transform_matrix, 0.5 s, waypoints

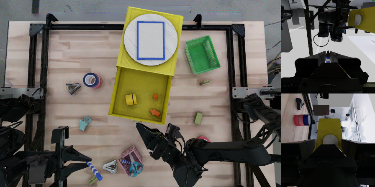R -67 0 180, 67 74 0, 0 1 100, 57. L -156 147 253, -1 -100 0, 100 -1 -1, 9. Camera 1 3 699, 8 -2 -100, 0 -100 2
right matrix: -0.741 -0.005 0.671 -0.067 0.671 0.007 0.741 0.000 -0.008 1.000 -0.002 0.180; gripper: 0.057
left matrix: -0.014 1.000 -0.007 -0.156 -0.004 -0.007 -1.000 0.147 -1.000 -0.014 0.004 0.253; gripper: 0.009

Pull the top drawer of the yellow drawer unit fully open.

right matrix: -0.740 0.000 0.673 -0.080 0.673 0.001 0.740 -0.016 -0.001 1.000 -0.001 0.211; gripper: 0.058
left matrix: -0.014 1.000 -0.007 -0.156 -0.003 -0.007 -1.000 0.147 -1.000 -0.014 0.003 0.253; gripper: 0.000
